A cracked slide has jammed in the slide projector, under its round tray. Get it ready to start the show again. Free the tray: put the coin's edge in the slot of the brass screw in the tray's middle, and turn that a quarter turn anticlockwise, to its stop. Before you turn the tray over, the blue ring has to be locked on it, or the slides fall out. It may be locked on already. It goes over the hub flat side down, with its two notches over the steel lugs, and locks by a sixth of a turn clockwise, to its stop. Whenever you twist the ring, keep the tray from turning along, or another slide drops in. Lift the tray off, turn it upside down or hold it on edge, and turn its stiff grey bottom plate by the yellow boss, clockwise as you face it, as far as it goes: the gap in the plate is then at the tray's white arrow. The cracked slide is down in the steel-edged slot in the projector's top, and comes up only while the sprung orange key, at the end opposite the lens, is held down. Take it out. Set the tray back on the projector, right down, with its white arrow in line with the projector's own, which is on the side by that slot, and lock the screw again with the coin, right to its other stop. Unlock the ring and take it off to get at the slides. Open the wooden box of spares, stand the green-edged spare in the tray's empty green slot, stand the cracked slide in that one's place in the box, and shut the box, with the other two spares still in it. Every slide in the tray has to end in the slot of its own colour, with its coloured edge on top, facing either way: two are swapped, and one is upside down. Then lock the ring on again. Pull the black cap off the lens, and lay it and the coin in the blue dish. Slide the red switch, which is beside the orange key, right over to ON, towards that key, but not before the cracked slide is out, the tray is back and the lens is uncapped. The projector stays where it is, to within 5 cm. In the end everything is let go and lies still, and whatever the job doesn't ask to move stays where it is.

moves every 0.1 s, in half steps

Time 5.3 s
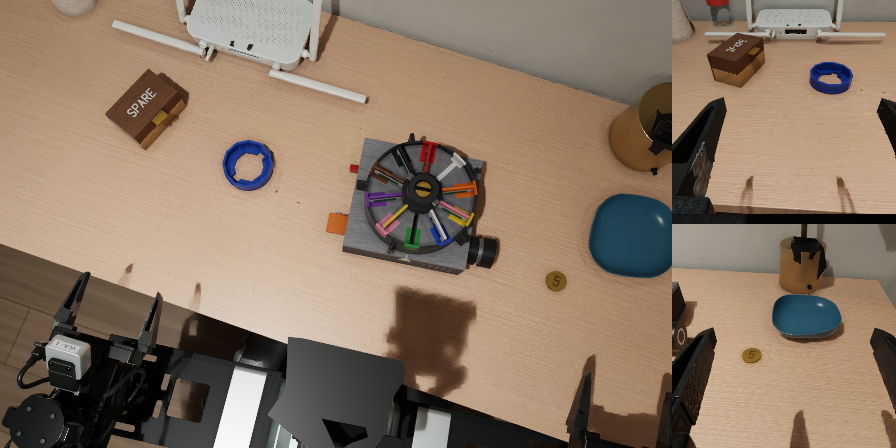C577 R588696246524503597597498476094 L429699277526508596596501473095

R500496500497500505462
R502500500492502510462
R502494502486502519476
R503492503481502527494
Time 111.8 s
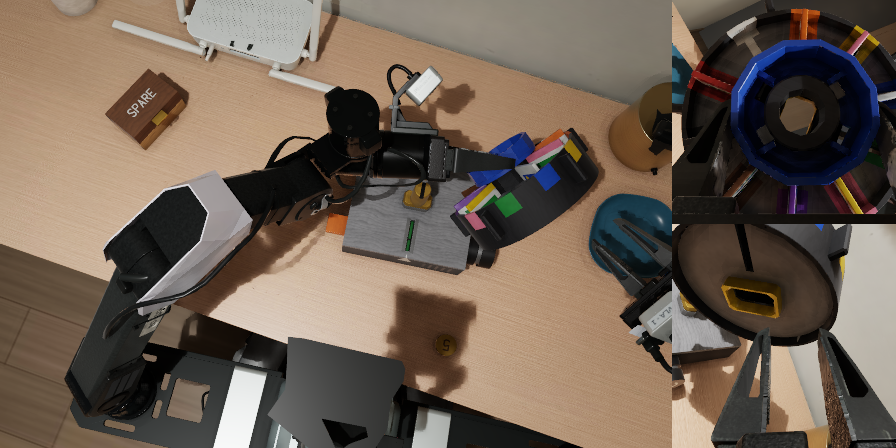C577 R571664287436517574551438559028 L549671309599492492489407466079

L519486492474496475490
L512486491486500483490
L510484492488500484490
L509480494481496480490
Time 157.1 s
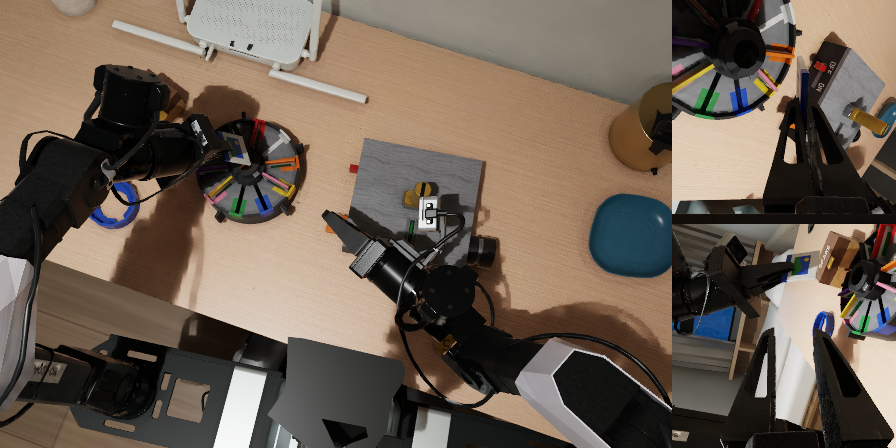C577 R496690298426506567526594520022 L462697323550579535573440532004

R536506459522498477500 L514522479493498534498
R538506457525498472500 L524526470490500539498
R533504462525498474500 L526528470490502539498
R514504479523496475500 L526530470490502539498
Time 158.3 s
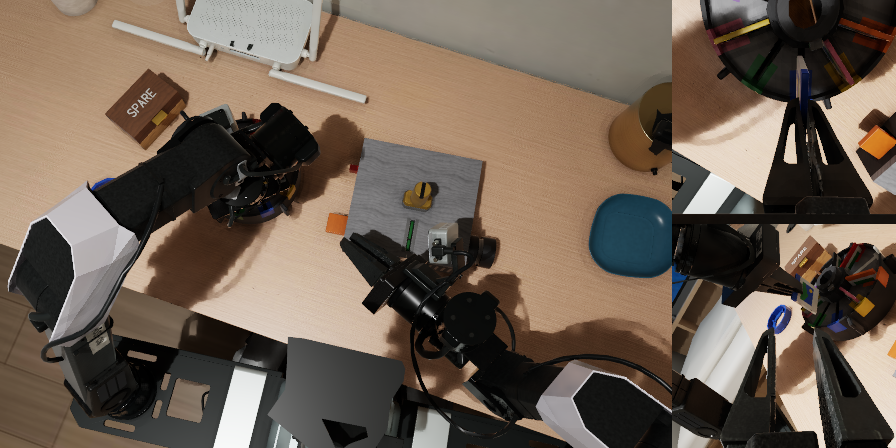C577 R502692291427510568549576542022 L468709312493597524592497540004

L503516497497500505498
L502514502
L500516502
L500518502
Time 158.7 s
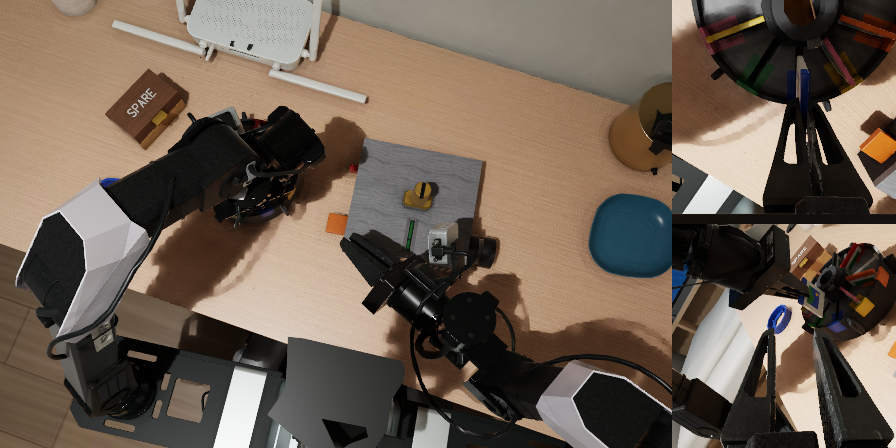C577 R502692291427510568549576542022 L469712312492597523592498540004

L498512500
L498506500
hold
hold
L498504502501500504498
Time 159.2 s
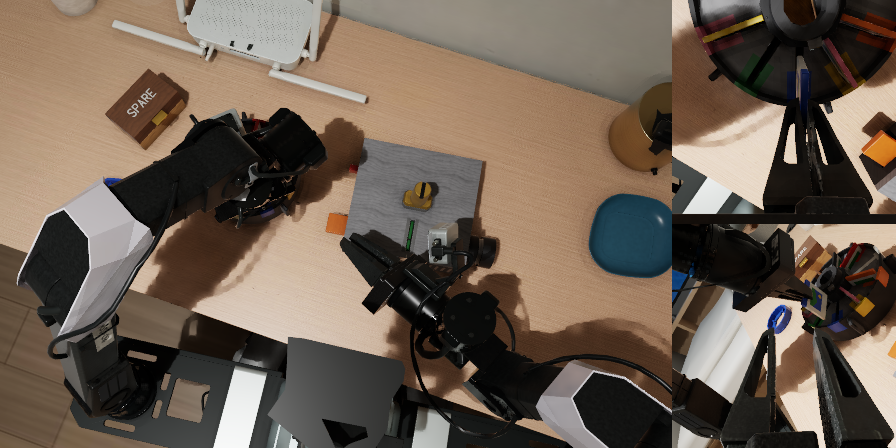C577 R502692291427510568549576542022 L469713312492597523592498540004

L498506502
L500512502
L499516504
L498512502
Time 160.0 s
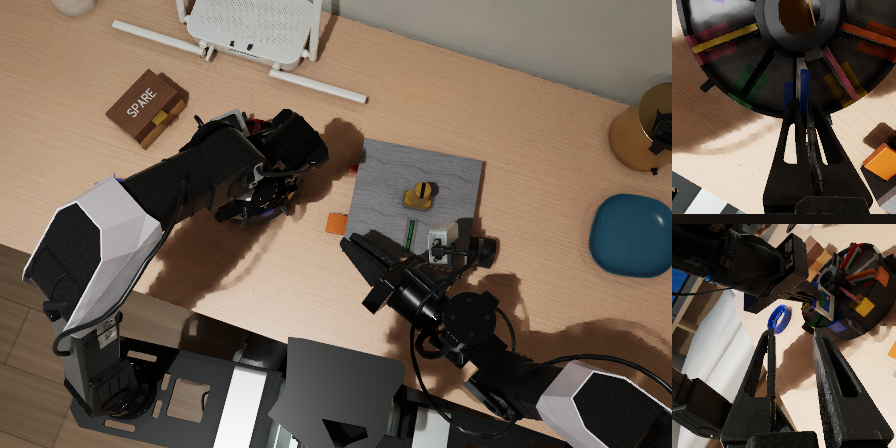C577 R502692291427510568549576542022 L470716313491597524592499540004

L496514501
L496512501
L496508501
L496504501
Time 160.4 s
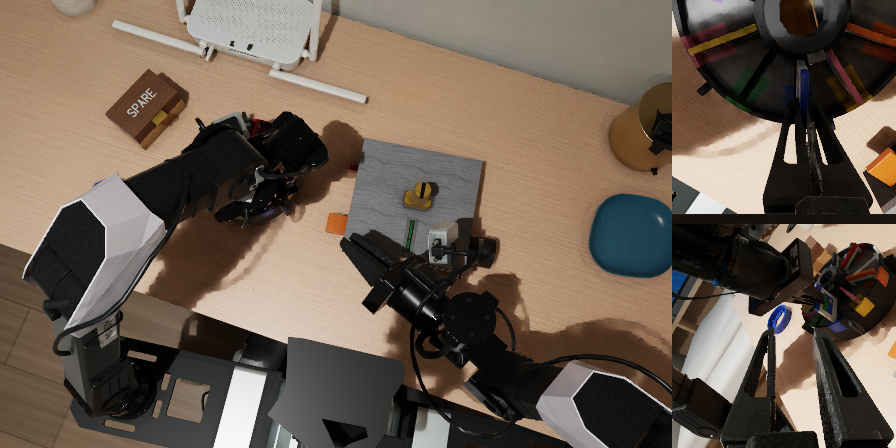C577 R502692291427510568549576542022 L470718313491597523592499540004

hold
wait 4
L498504500
L498508500
L498512502
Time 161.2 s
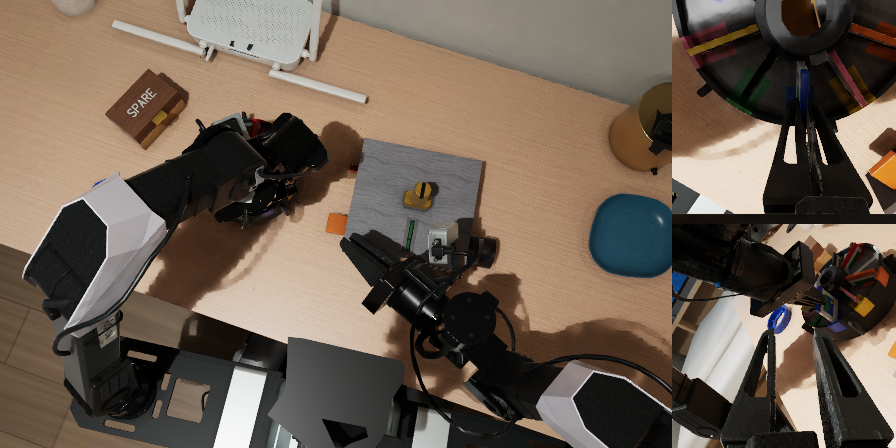C577 R502692291427510568549576542022 L469719313491597523592499540004

L500514502
L500510500
L500506500
hold
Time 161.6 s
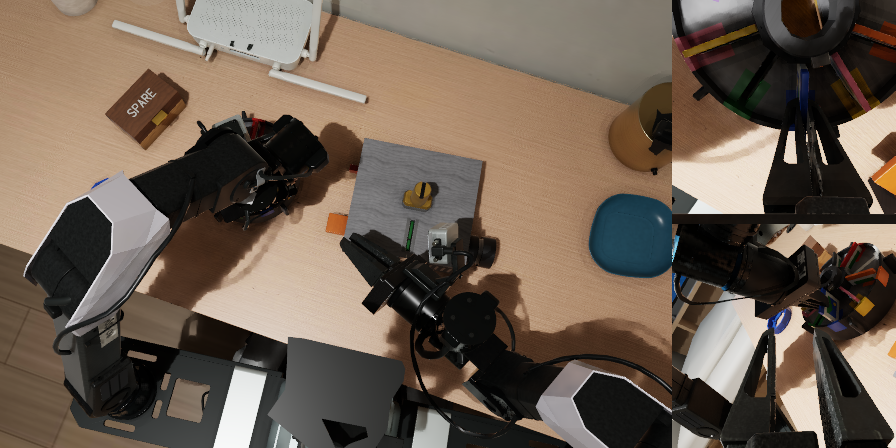C577 R502692291427510568549576542022 L469721314491597523592499540004

hold
hold
L500508500
L500514500
L500516498
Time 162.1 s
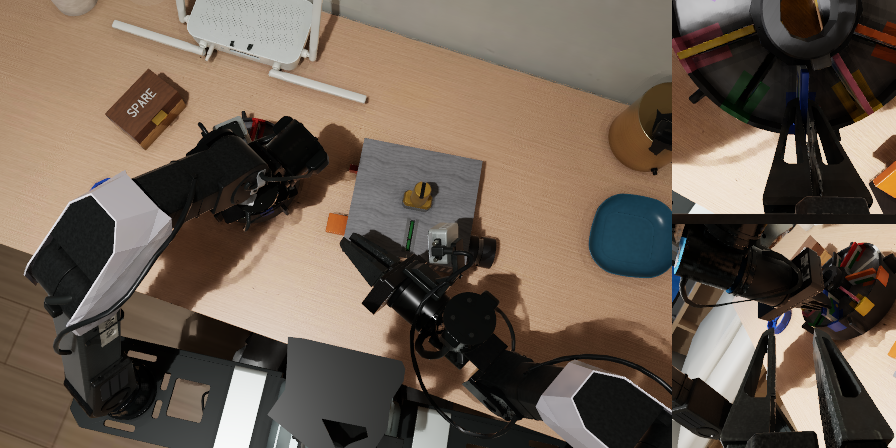C577 R502692291427510568549576542022 L469723314491597524592499540004

L500516498
L500516498
L500514498
L500510498
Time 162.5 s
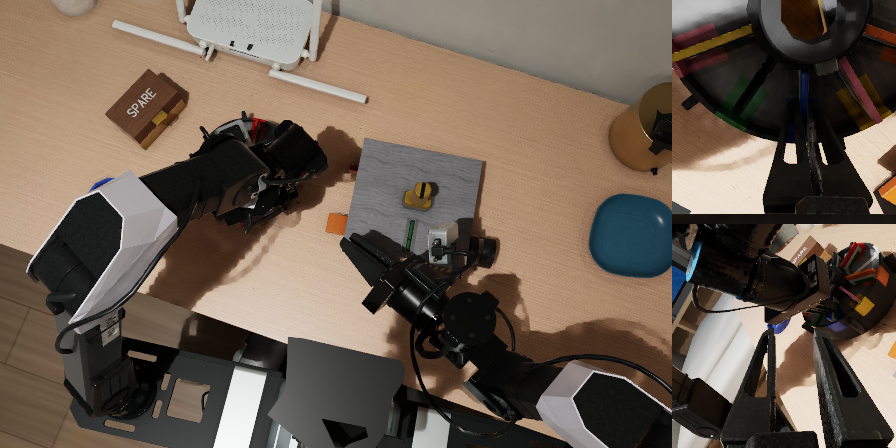C577 R502692291427510568549576542022 L469725313491597524592499540004

L502508500
L500504500
L500502500
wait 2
L500502498500500500518
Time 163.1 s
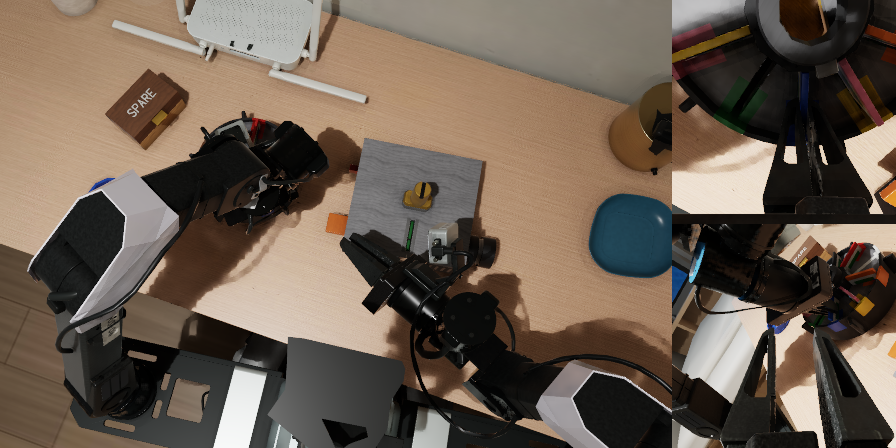C577 R502692291427510568549576542022 L469726314491597524592499540006

L500502498500500500518
L500500498500500500512
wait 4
L502496500
L502490500
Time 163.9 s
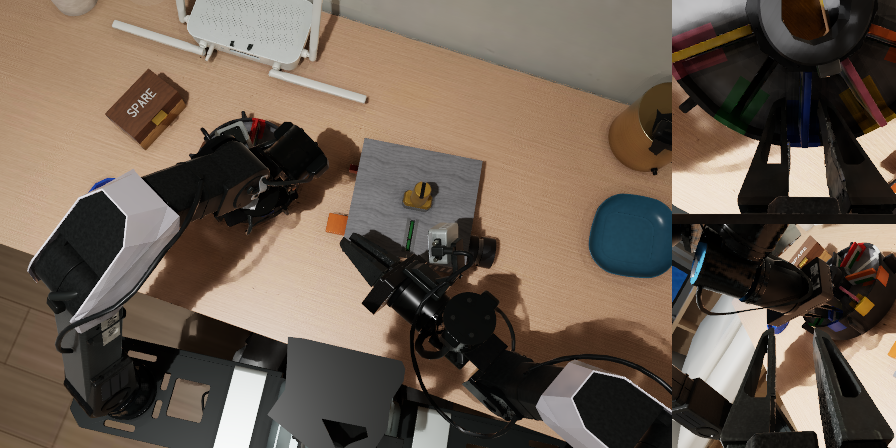C577 R502692291427510568549576542022 L469726313490597523592500540020

L498478500498504500500
L498466500498506500500
L495464503498516498500
L493464504496526499500
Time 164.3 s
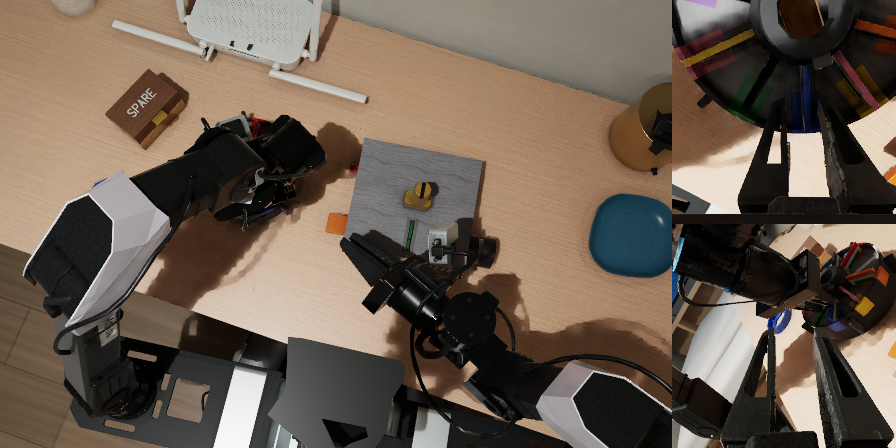C577 R502692291427510568549576542022 L468721313491597522595502531020

L487472505494530499500
L485478505492534500500
L480482504492534500500
L481484506492532500500
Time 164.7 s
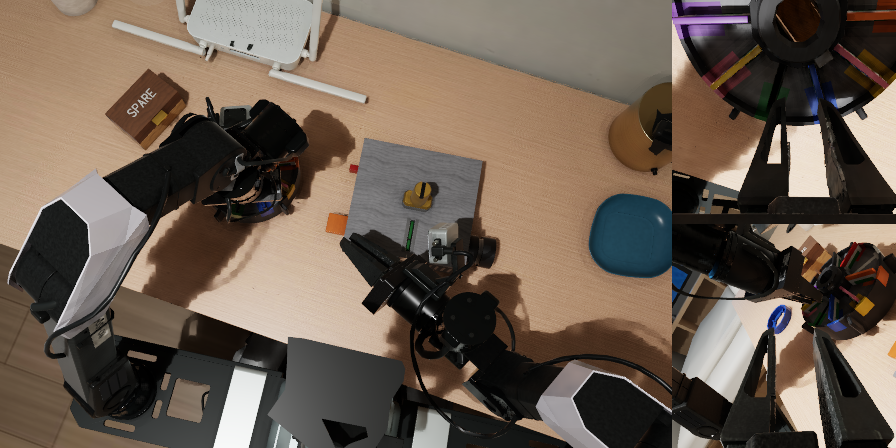C577 R502692291427510568549576542022 L466718314495598518600504505020

L483486506492532500500
L483488506492534502500
L482490504492534502500
L482492504492534500500
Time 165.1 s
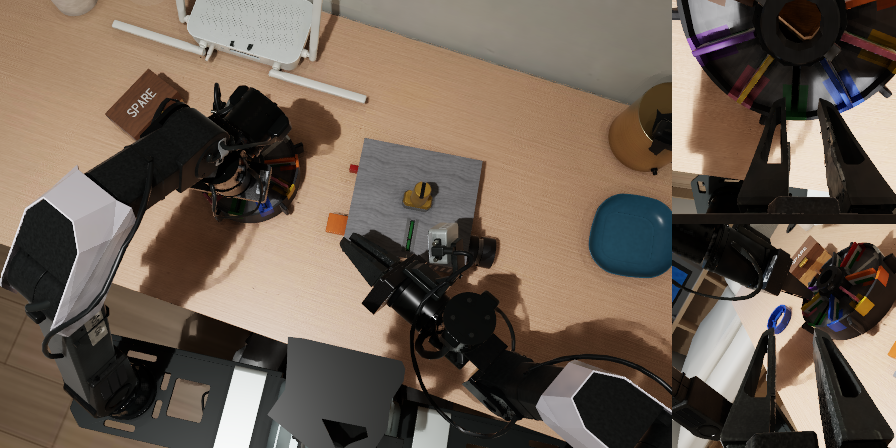C577 R502692291427510568549576542022 L463716315498599513597505478020

L482494504492534500500
L480496504492532502500
L483500506492532502500
L483502506492534500500
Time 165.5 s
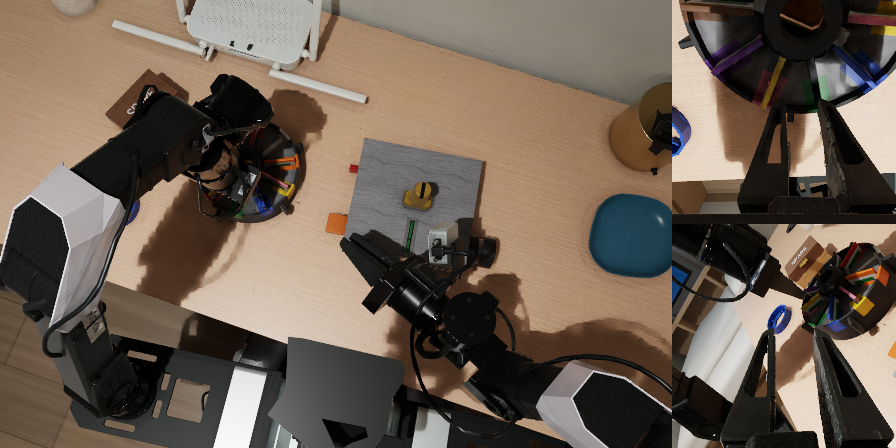C577 R502692291427510568549576542022 L459715316500600508588504453020

L482504504492534500500
L482508504490532502500
L484512503490532502500
L486514503492528502500
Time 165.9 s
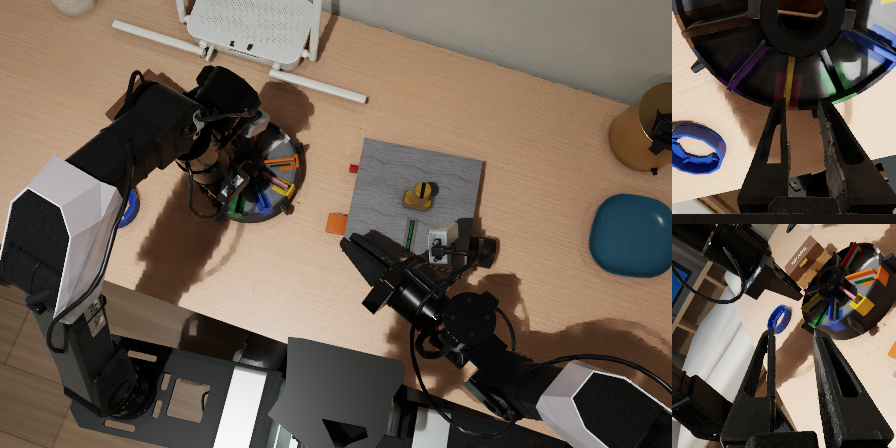C577 R502692291427510568549576542022 L457716316501600504575502434020

L490512502494516501500
L494512499496506501500
L498514498496506501500
L498516498496506499500
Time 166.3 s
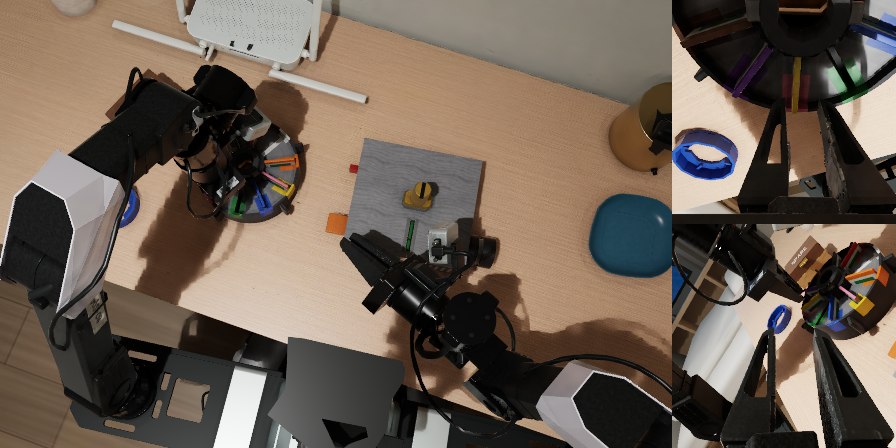C577 R502692291427510568549576542022 L455718317500600501568501427020

L498518500498506498500
L498514498
L498508498
hold
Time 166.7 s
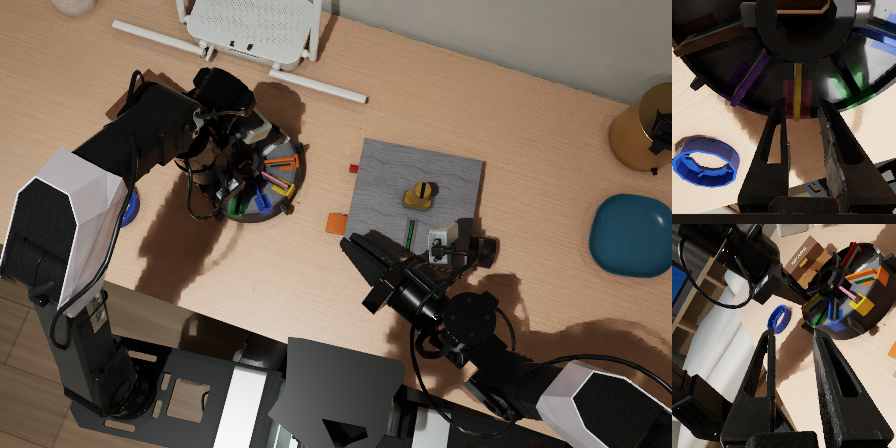C577 R502692291427510568549576542022 L455720317500600501567500426020

hold
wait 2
L500504500
L500508500
L500516500
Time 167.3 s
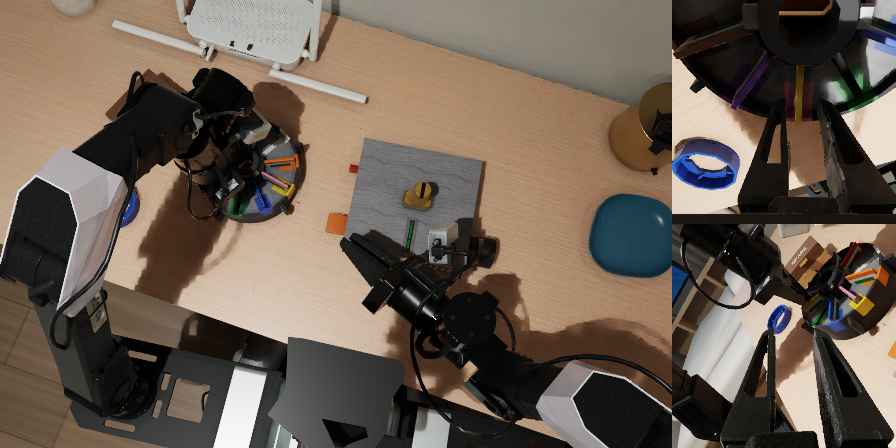C577 R502692291427510568549576542022 L455721317501600501567500426020

L500518500
L500518500
L500518500
L500518500
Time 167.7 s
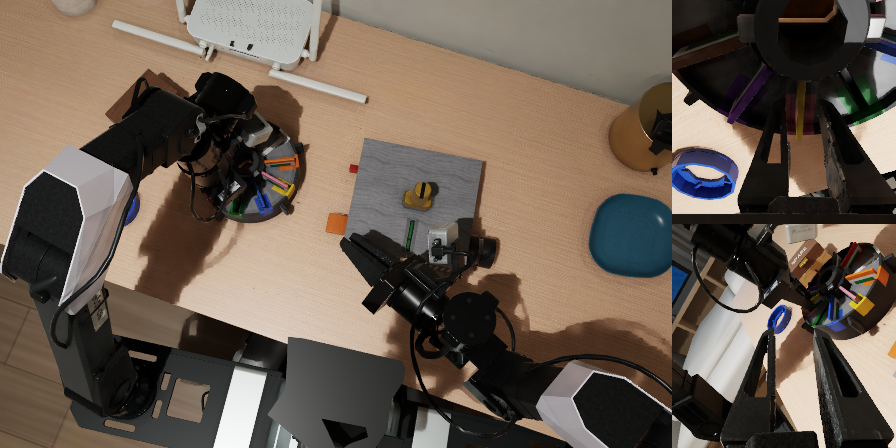C577 R502692291427510568549576542022 L455725317501600501567500426020

L498516498
L498512500
L500506500
hold
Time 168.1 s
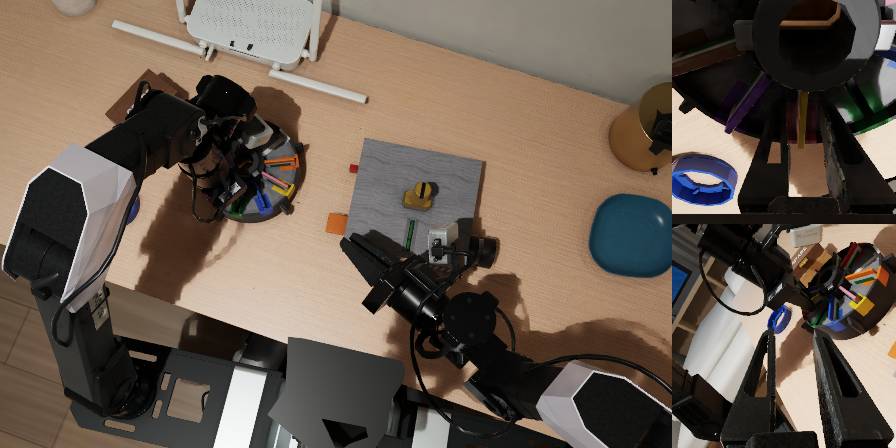C577 R502692291427510568549576542022 L455726317501600500567500426020

hold
hold
L500500500498502500480
L500500500498502500480
L500500498498500500493
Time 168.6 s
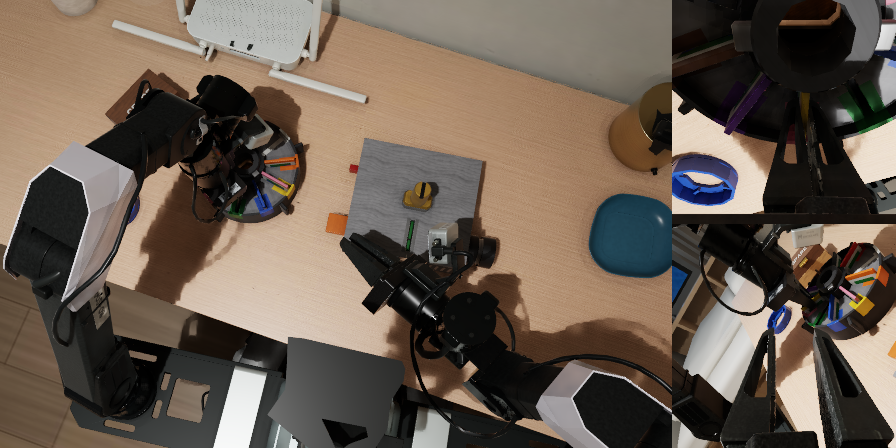C577 R502692291427510568549576542022 L455727317500600500567500425004

hold
hold
hold
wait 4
L500496502
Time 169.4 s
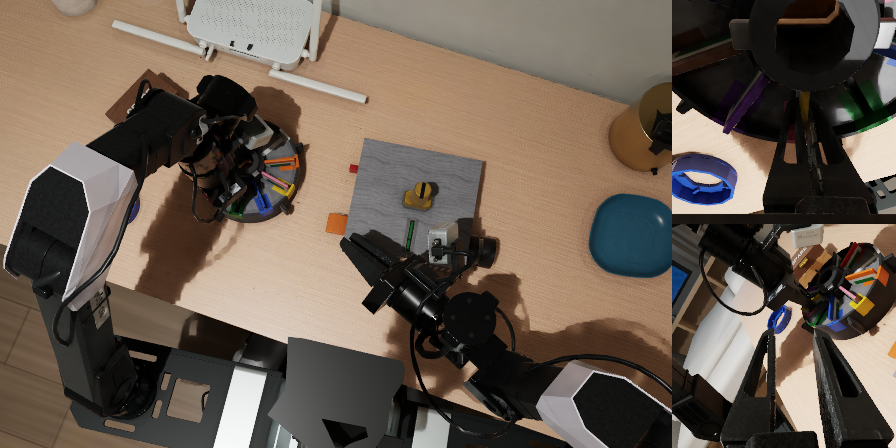C577 R502692291427510568549576542022 L455727317500600499567499425004

L500490502
L500470502
L500454500
L502438502
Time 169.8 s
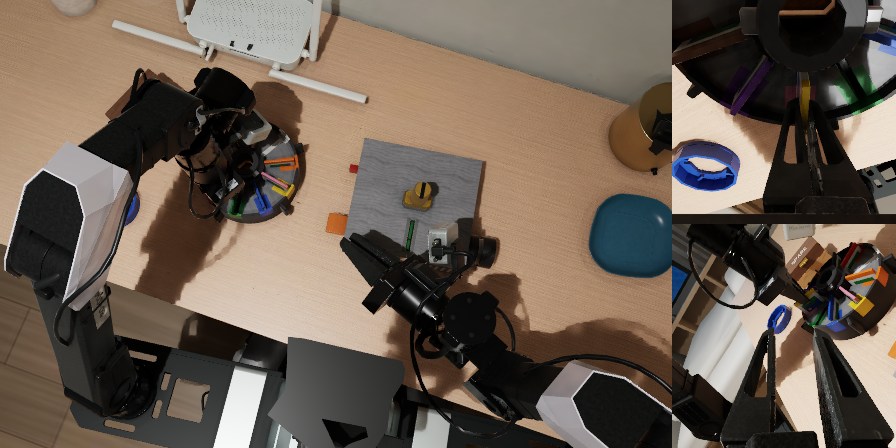C577 R502692291427510568549576542022 L454721317500600498567499425004

L502426502
L504430501504496499498
L506438499504492499498
L509462496502482500498
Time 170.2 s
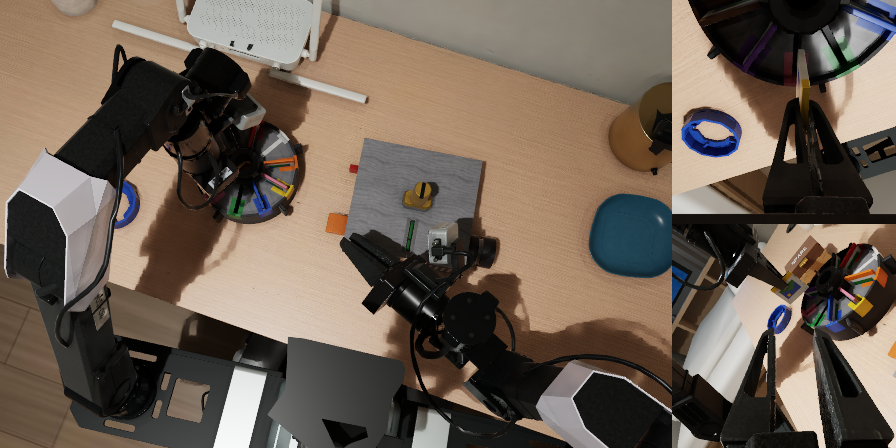C577 R502692291427510568549576542022 L454709317500600499571499430004

L511480494502472500498
L512494489502468500498
L512502487502466500498
L512504487500466500498
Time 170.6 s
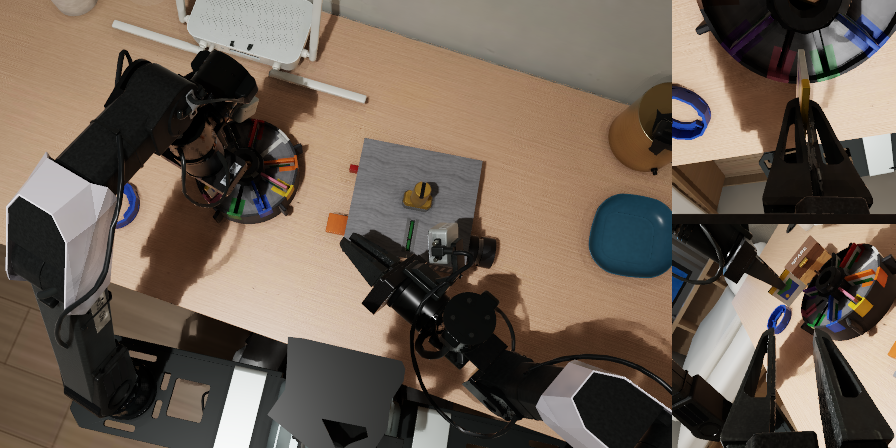C577 R502692291427510568549576542022 L456708315500600499585499447004

L512502487500466500498
L514504487502466500498
L514506487502468500498
L510510490502478500498
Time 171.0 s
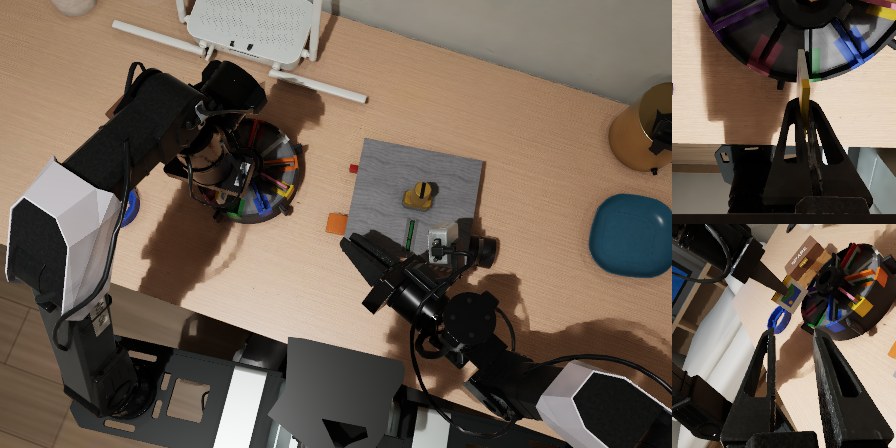C577 R502692291427510568549576542022 L458709313500600498596499471004

L509512494502486500498
L505510497502490502498
L504510499
L504512501
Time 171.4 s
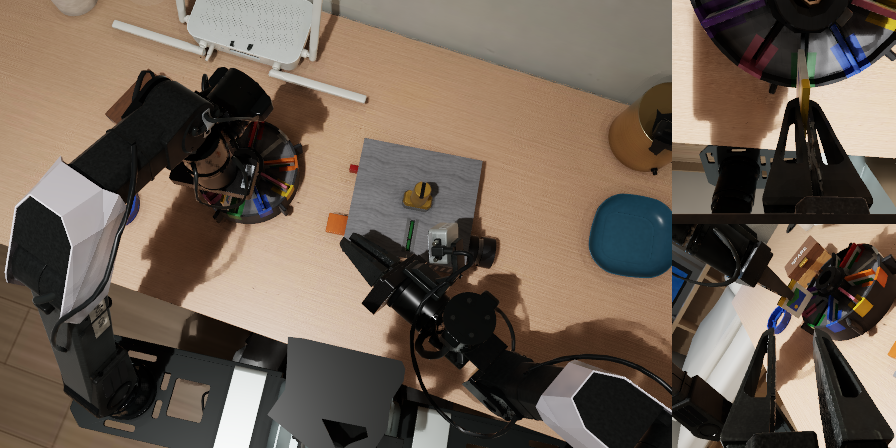C577 R502692291427510568549576542022 L460711312500600499598499479004

L504514501
L504512501
L502506500
hold
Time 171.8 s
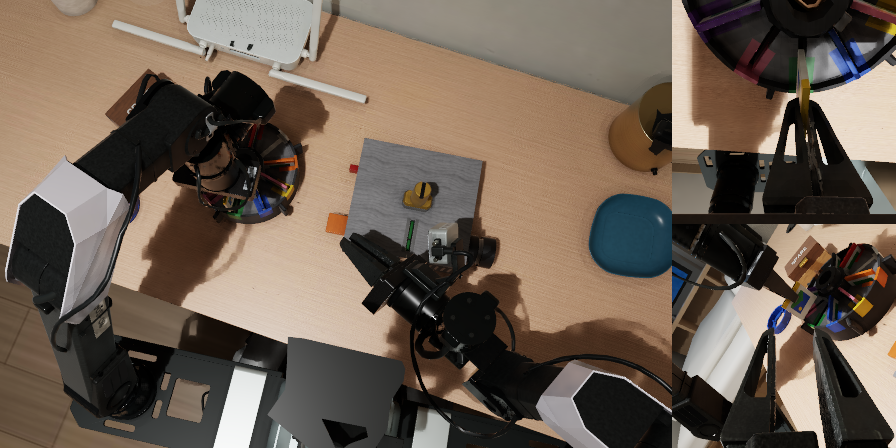C577 R502692291427510568549576542022 L460713312501600499598499479004

hold
hold
L502502502
L503506503504500499498
L503512503
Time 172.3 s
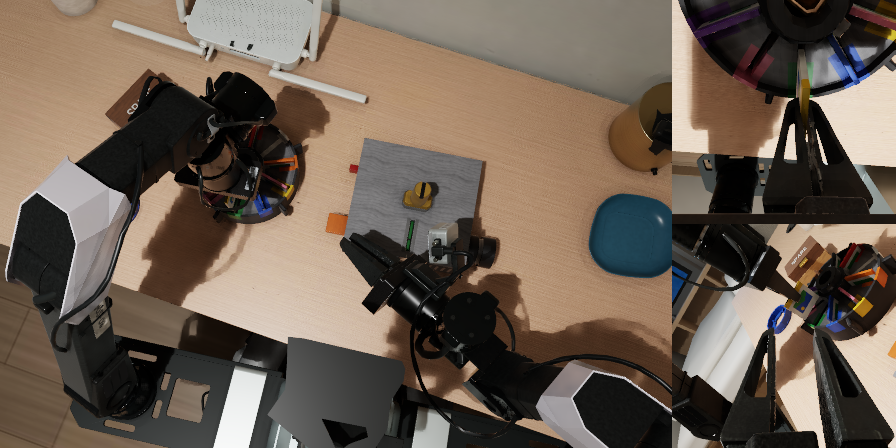C577 R502692291427510568549576542022 L461714313501600500598500479004

L502514500
L502508500
L502506502
L503508505
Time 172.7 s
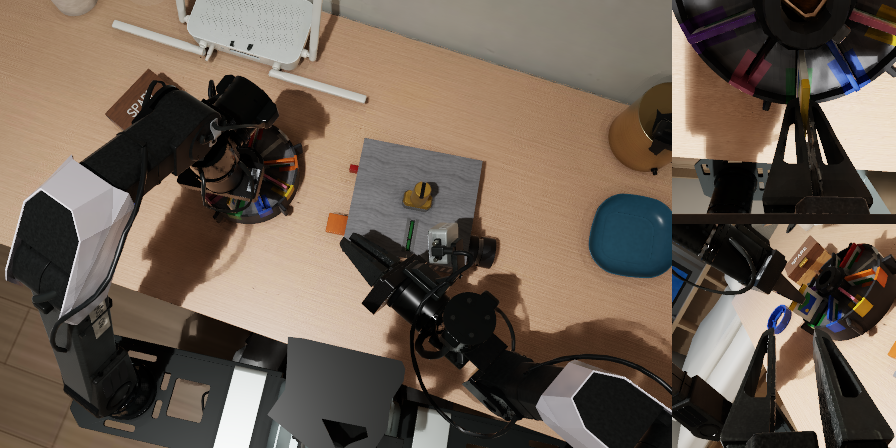C577 R502692291427510568549576542022 L461716313501600501598499479004

L501512504
L501514504
L499514504
L498512502
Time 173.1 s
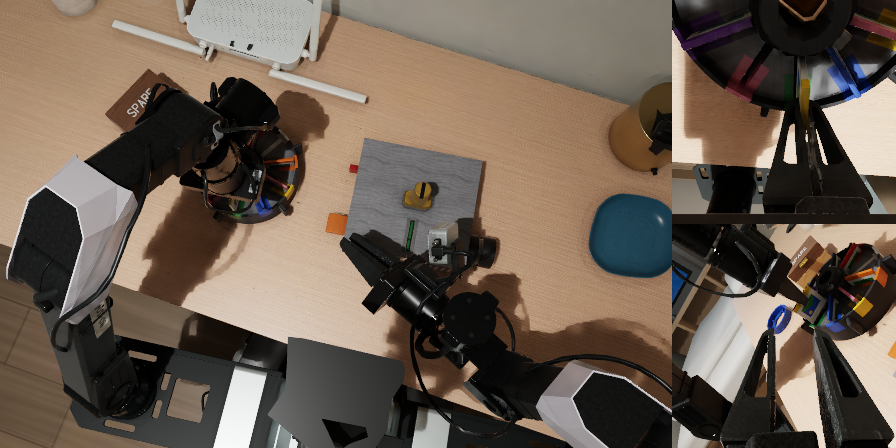C577 R502692291427510568549576542022 L461718313501600501598499479004

L500506502
hold
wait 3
L495500503
L491496504
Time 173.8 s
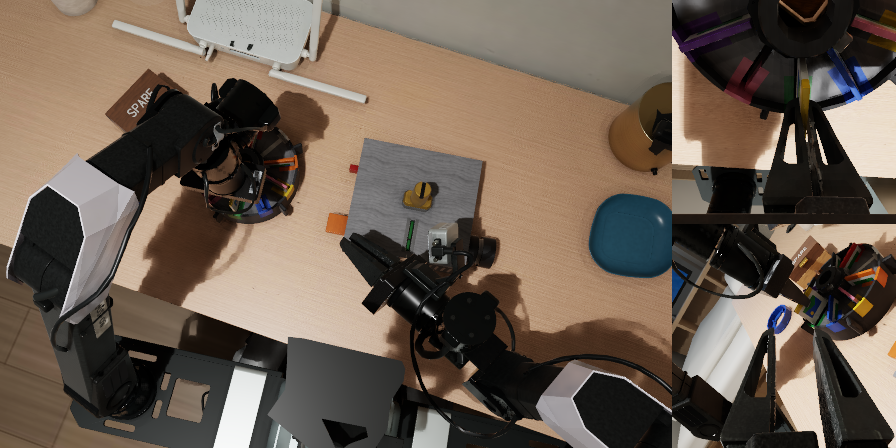C577 R502692291427510568549576542022 L461718313501600501598499478004

L495496503
L498498502
L502500500
hold
L502506500
L500512500
